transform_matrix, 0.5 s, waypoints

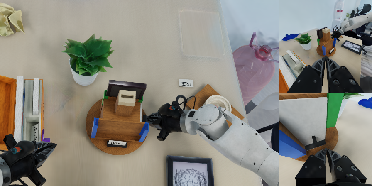R 489 -103 31, 34 63 -70, 88 -48 1, 0. L 334 218 230, 50 -71 -50, -82 -58 0, 0. Camera 11 193 1170, 45 -21 -87, -9 -98 19
right matrix: 0.330 0.879 0.343 0.489 0.618 -0.476 0.626 -0.103 0.713 0.005 -0.701 0.031; gripper: 0.000
left matrix: 0.290 -0.818 0.498 0.334 -0.410 -0.576 -0.707 0.218 0.865 0.001 -0.502 0.230; gripper: 0.000

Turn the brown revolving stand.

right matrix: 0.311 0.897 0.315 0.502 0.634 -0.443 0.634 -0.100 0.708 0.002 -0.706 0.028
left matrix: 0.290 -0.818 0.497 0.334 -0.410 -0.576 -0.708 0.218 0.865 0.001 -0.502 0.230
